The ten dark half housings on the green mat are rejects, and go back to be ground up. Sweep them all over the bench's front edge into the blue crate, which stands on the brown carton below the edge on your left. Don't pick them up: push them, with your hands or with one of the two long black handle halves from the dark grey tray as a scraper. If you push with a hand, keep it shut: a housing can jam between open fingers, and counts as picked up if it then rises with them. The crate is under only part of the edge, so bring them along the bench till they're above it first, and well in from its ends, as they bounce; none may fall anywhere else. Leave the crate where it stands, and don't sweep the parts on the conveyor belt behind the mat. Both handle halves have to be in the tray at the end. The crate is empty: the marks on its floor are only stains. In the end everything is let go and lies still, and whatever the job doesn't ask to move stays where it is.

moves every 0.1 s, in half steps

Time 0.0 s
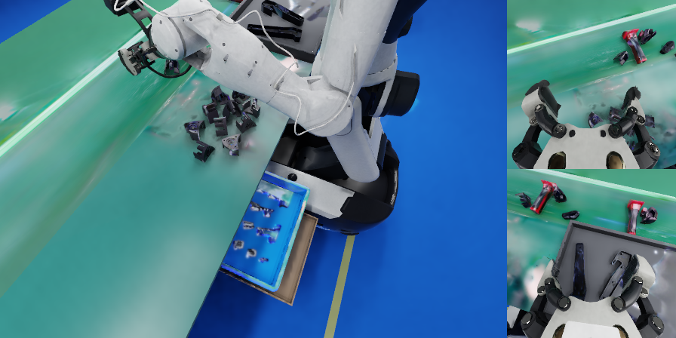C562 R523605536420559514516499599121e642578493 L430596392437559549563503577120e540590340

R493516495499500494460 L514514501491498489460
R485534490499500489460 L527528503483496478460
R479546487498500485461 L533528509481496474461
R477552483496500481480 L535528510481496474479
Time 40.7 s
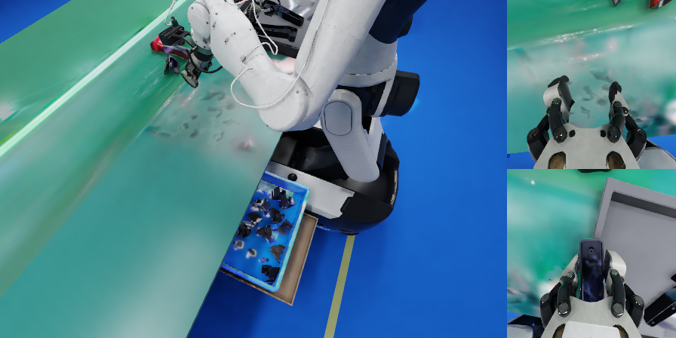C562 R497646507459591508518500598043e599592505 L453632414466592519553502585068e520581331

R534500561500496500490
R532498562500496500490
R532498565502496499490
R528514555500496500490e530474534
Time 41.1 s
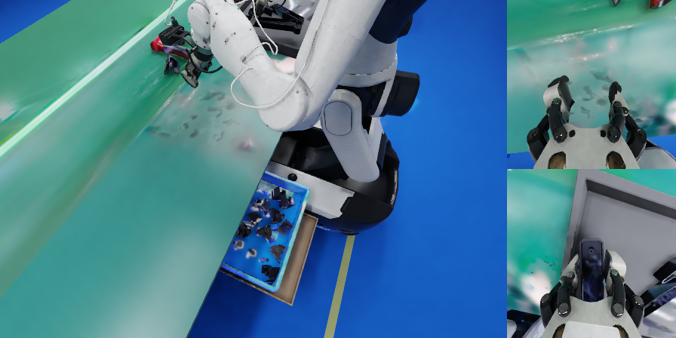C562 R503646518459591505514500599043e605589510 L453632414466592519553502585068e520581331

R527532549500496500490e527478528
R521550529
R509558511
R503548501
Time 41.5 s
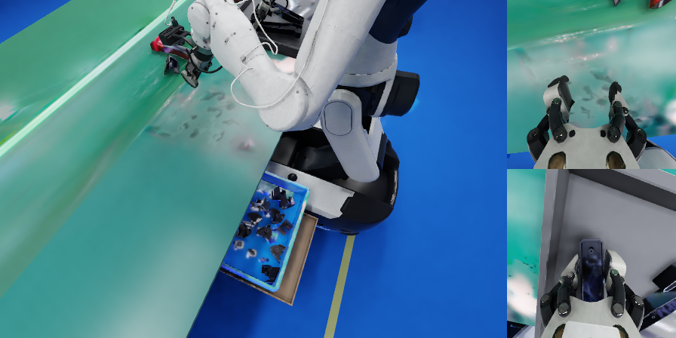C562 R506655524459591505512500599043e608587512 L453632414466592519553502585068e520581331

R503534498
R500514500500500500525
R499506498500500500525
R499502498501500502521
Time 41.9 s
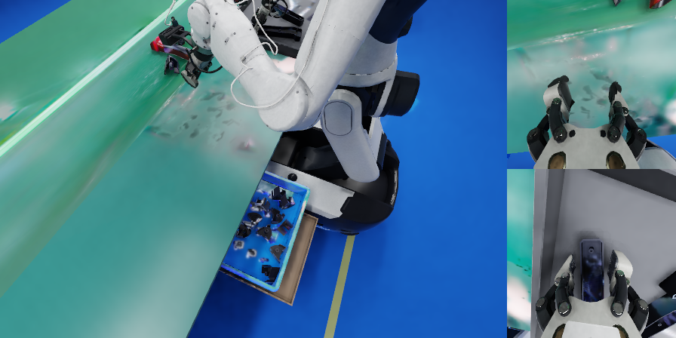C562 R506658524459591505512500599063e608588511 L453632414466592519553502585068e520581331

R499500498501500502505
hold
hold
hold
R502476499
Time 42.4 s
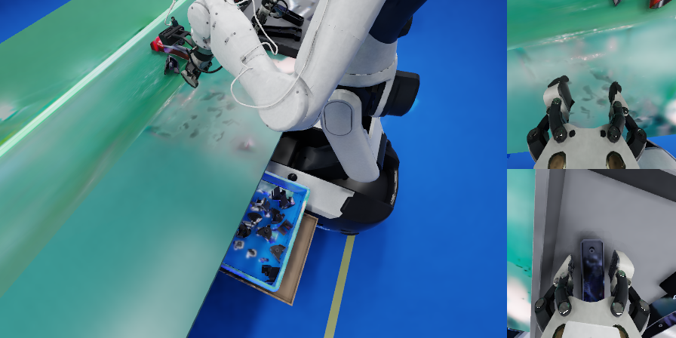C562 R506657523459591505512500599068e608587511 L453632414466592519553502585068e520581331

R503452498
R507426501
R509412500
R507416501
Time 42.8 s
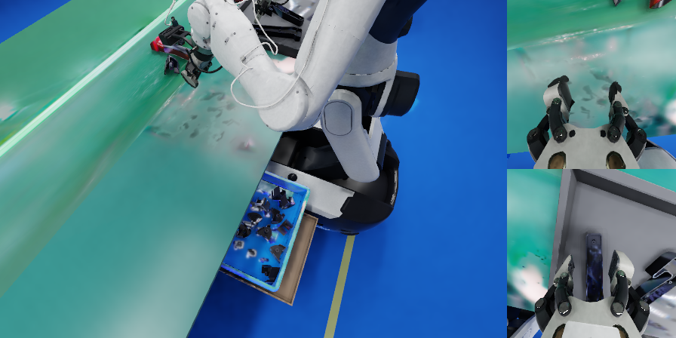C562 R507643522459591505512500599068e610585514 L453632414466592519553502585068e520581331

R506426499
R504460500
R499486503e501490513
Re500492512
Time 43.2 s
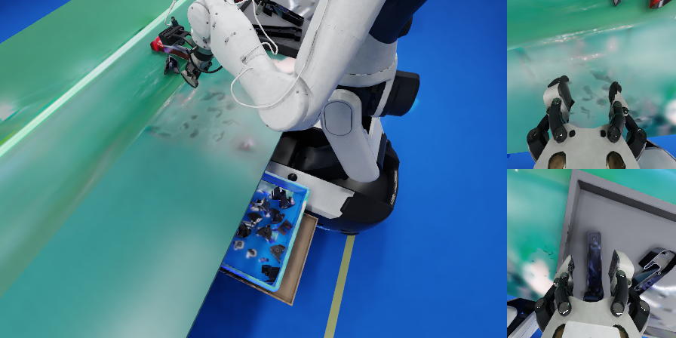C562 R508636522459591505512500599068e611583516 L453632414466592519553502585068e520581331

hold
hold
hold
hold
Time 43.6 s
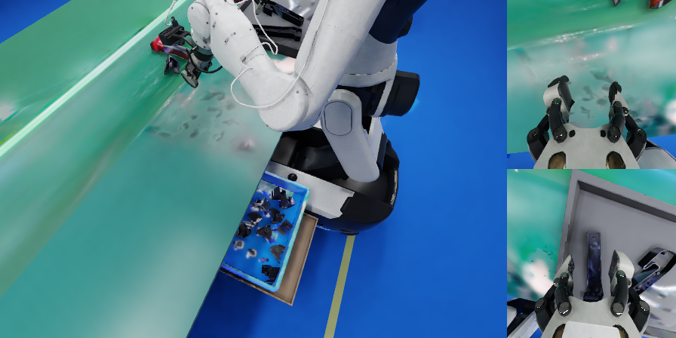C562 R508635522459591505512500599068e611583517 L453632414466592519553502585068e520581331

hold
hold
hold
hold
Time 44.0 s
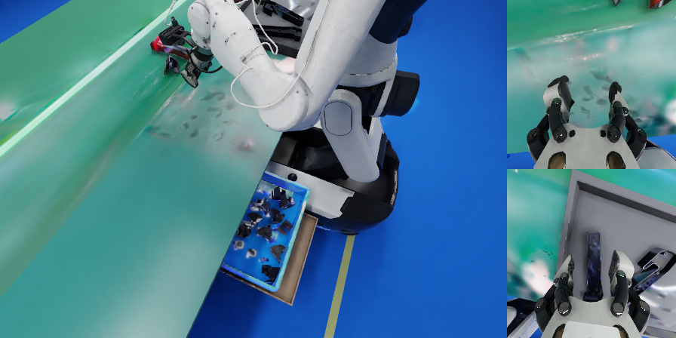C562 R508635522459591506512500599068e611583517 L453632414466592519553502585068e520581331

hold
hold
hold
hold
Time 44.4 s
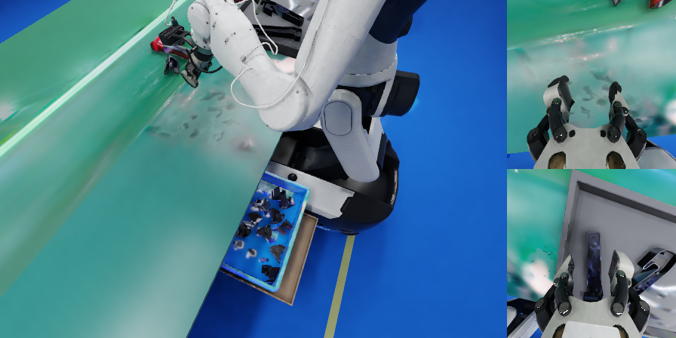C562 R508635522459591506512500599068e611583517 L453632414466592519553502585068e520581331

done
